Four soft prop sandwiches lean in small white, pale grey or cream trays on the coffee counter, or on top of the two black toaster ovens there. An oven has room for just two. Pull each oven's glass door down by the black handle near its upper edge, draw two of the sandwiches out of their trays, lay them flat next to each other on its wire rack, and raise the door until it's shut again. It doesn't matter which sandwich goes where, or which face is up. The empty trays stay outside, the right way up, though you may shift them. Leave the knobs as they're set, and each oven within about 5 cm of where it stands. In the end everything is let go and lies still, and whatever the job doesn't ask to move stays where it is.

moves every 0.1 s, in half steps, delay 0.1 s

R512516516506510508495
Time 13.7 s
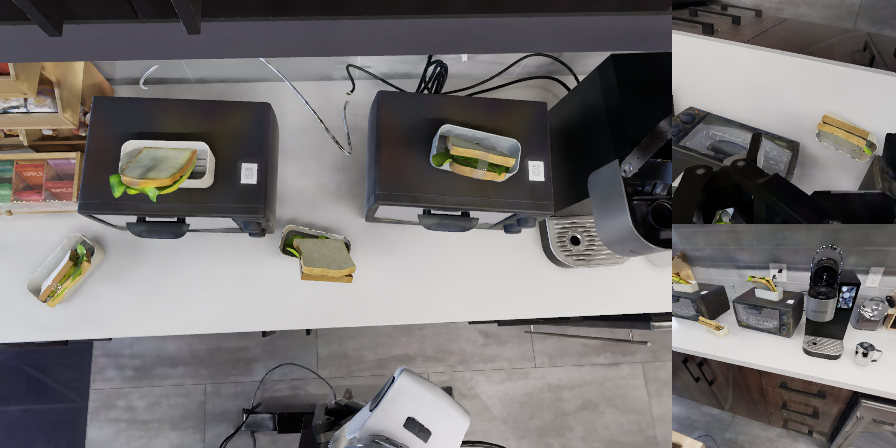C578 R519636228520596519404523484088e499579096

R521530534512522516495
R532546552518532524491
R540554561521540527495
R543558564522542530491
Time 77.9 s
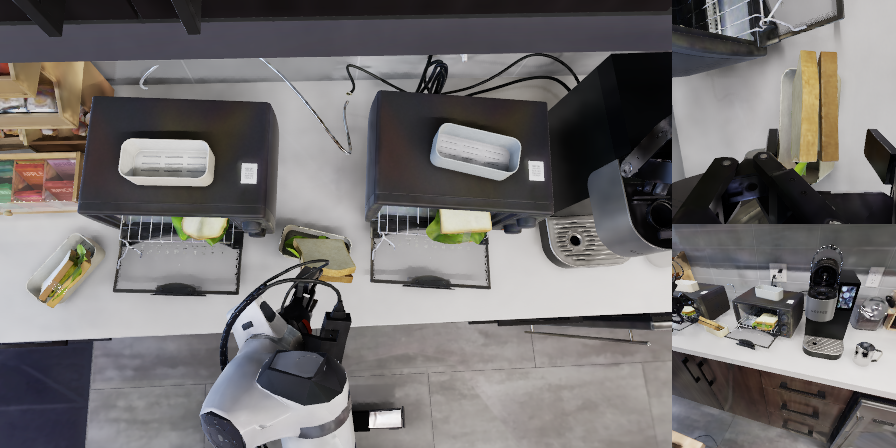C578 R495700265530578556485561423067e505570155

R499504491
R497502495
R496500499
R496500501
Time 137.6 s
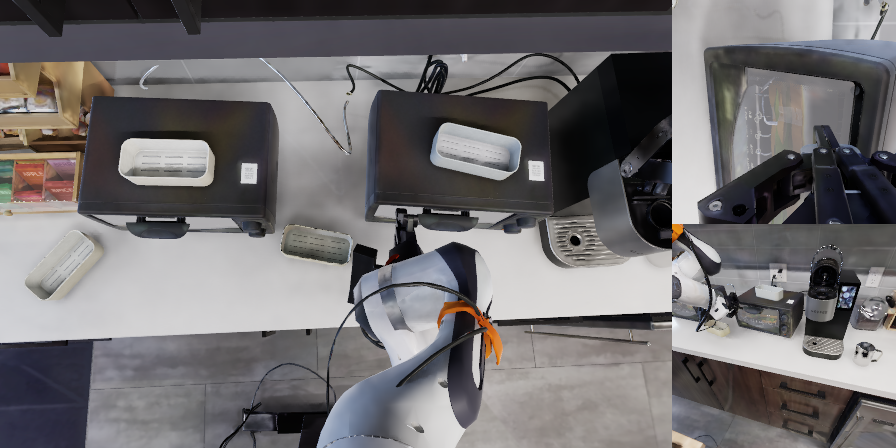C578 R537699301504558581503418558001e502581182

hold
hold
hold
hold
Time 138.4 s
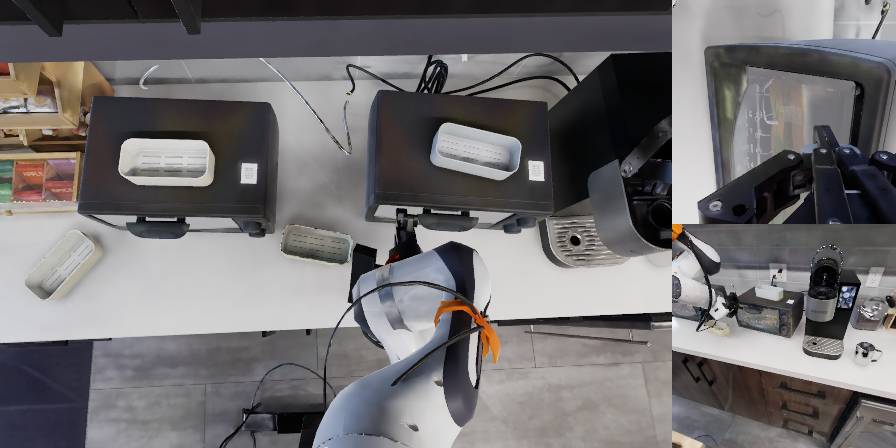C578 R537699301504558581503419558001e501582182

R499482458502500501507
R496460434502500501524
R491434414502498501514
R484404397502498501540
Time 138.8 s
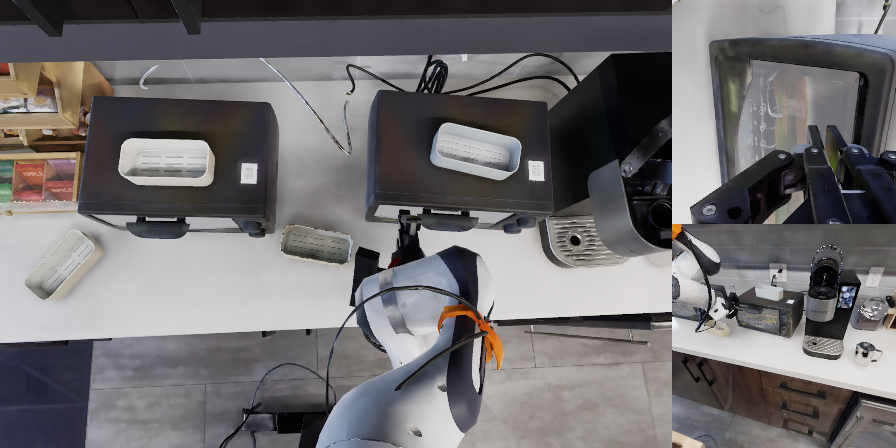C578 R538698299505558581504419558016e501580180

R480384383501496498540
R479386387501496498540
R476396394499496497540
R476432415499494497531
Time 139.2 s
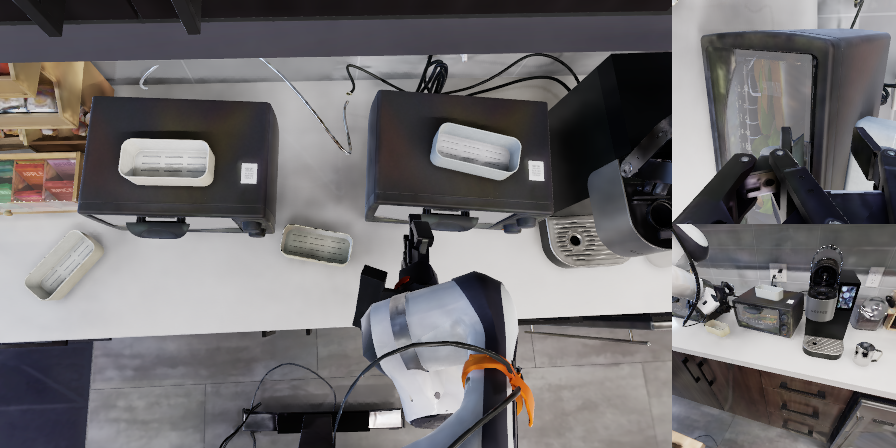C578 R539684289506557582505418557054e504573166

R477466434497494497521
R478492451497494497512
R480506458495494496500
R482508465494494494500
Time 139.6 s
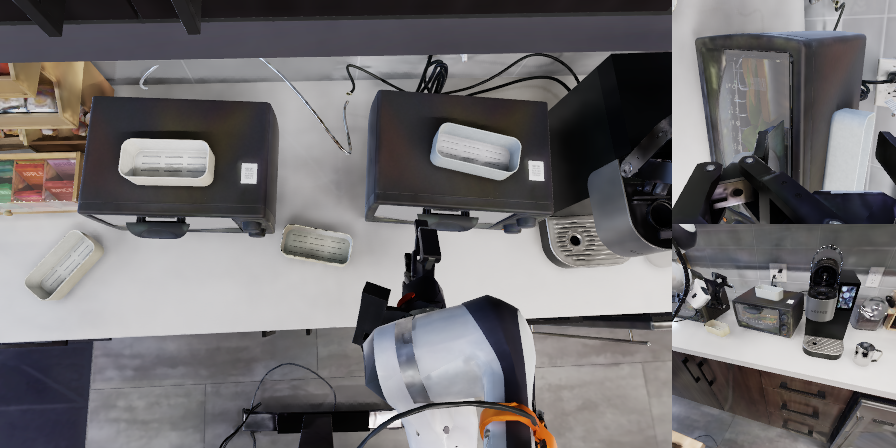C578 R538677284505556583506417555080e507570156

R485506468495496494500
R488500471497496497500
R492496479
R495492488
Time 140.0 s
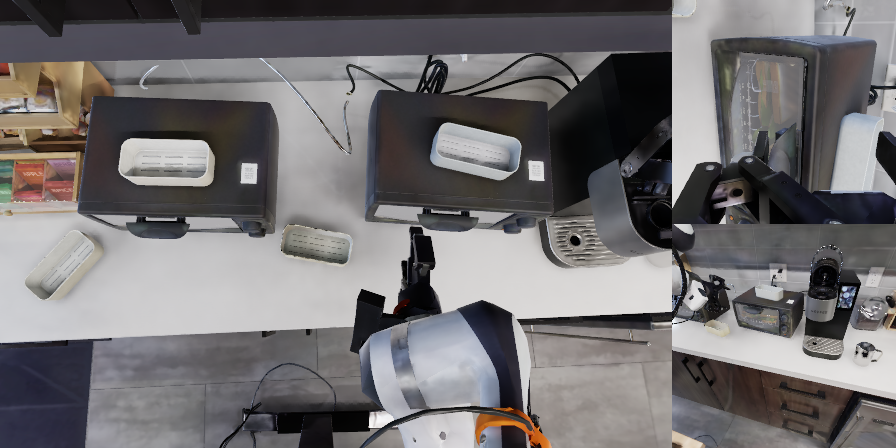C578 R537678281504557582503418557081e507570154

R497494495
hold
hold
R499504504
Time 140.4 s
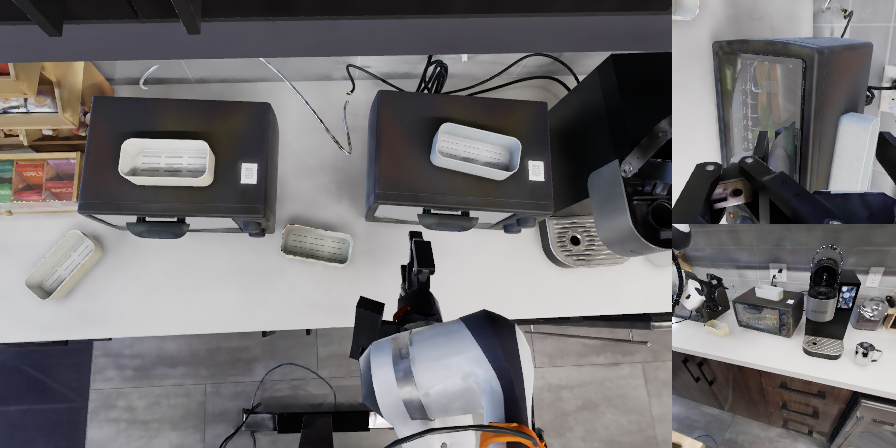C578 R536677279504557582503418557081e507570151

R501506504
R501506504
R503506503
R503506503
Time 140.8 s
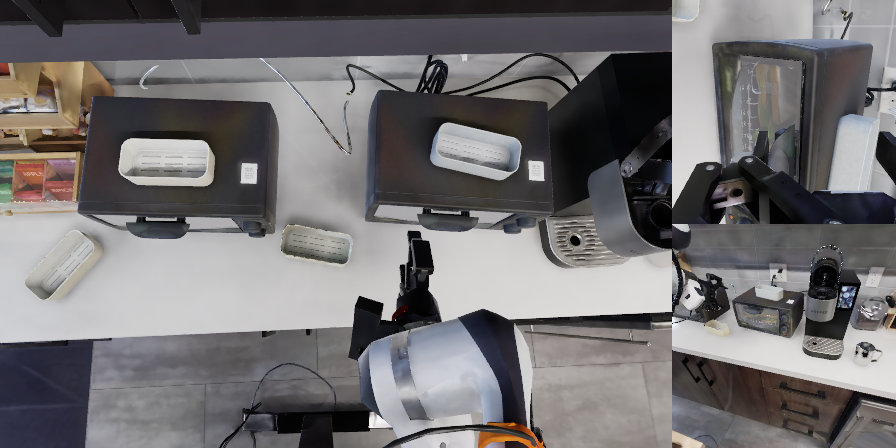C578 R536677280504557582503418557081e507570152

R503506503
R503506503
R503504503
R505502504
R505498506
R505496506
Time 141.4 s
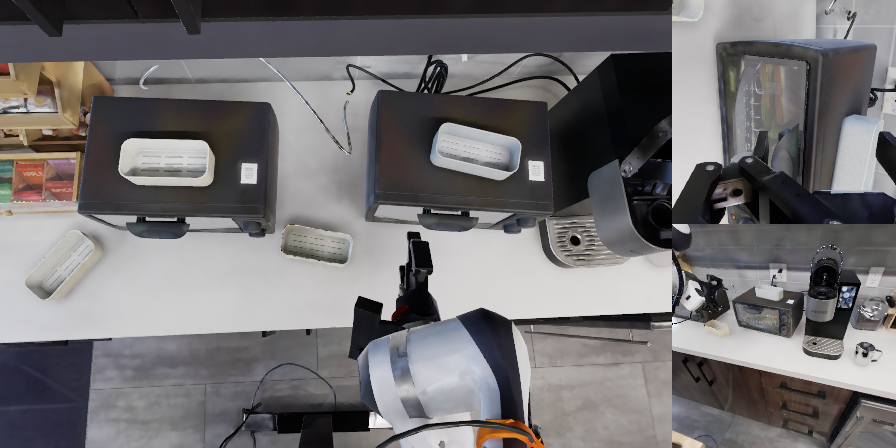C578 R536678279504558582503418558081e507570152

R505496506
R503496503
hold
hold
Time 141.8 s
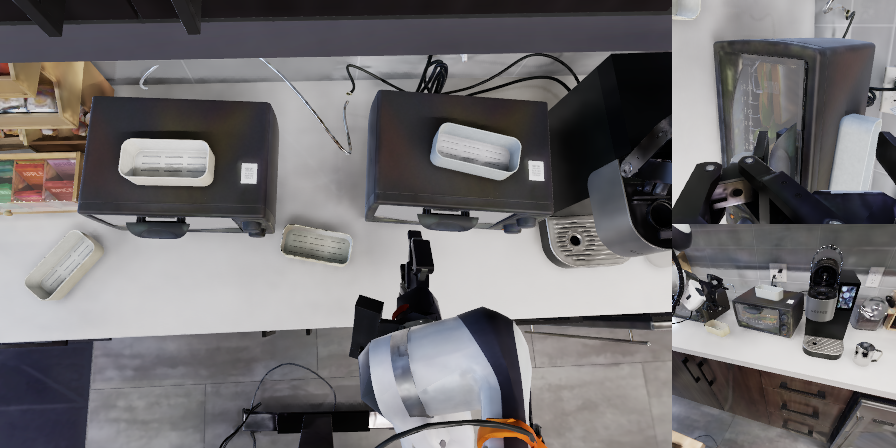C578 R536678280504557582503418557081e507570152

hold
hold
hold
hold
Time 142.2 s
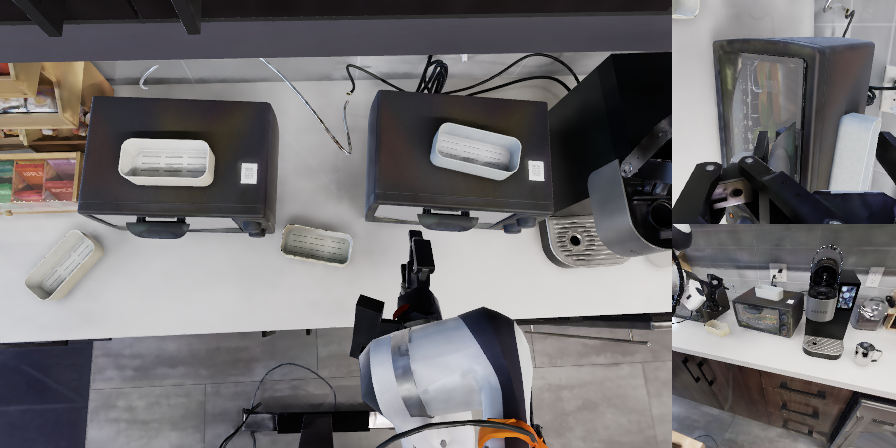C578 R536678280504557582503418557081e507570152

hold
hold
hold
hold
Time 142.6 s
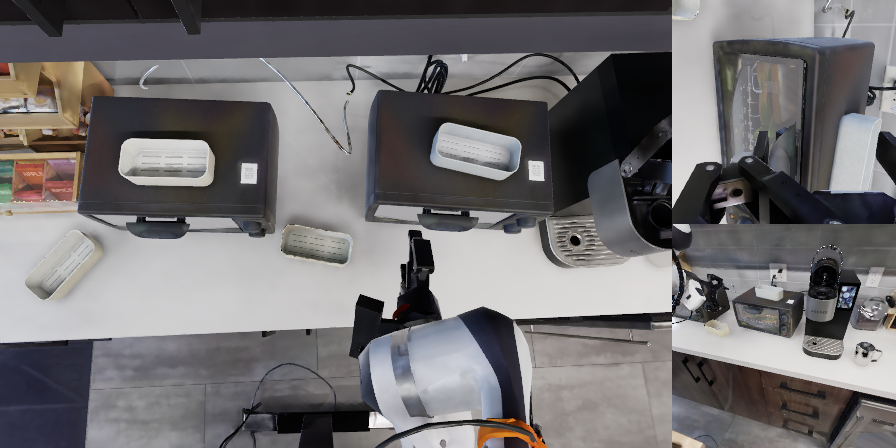C578 R536678280504557582503418557081e507570152

hold
hold
hold
hold
